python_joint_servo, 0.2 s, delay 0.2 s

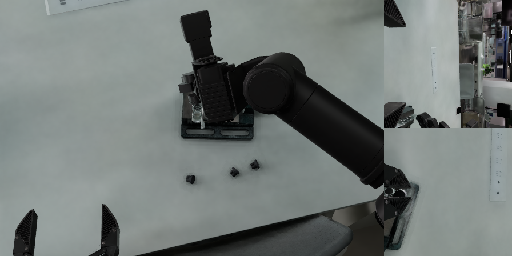R joints -52 -15 51 -71 -95 47 -62, 591 -48 89, 48 3 -87, 5 -100 -1, 15. L joints 46 14 5 -149 13 22 0, 371 216 227, 96 -15 -24, -15 -99 2, 108. Camera 158 66 1095, 31 -7 -95, -22 -97 0
right.servo_j([-0.899, -0.262, 0.894, -1.237, -1.652, 0.824, -1.076])
right.gripper.move(0.015)
left.servo_j([0.806, 0.237, 0.085, -2.595, 0.227, 0.388, -0.009])
left.gripper.move(0.108)

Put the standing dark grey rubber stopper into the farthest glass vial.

right.servo_j([-0.934, -0.272, 0.963, -1.216, -1.685, 0.783, -1.055])
right.gripper.move(0.000)
